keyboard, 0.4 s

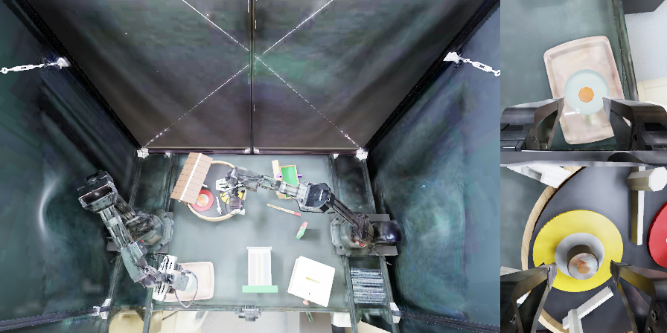R -93 1125 393, -17 99 0, -98 -17 -9, 55. L -281 1095 22, 34 94 -5, -19 1 -98, 44. Camera 1245, 0 91 42, 100 0 0

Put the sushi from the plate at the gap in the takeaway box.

R> w1 L> d1
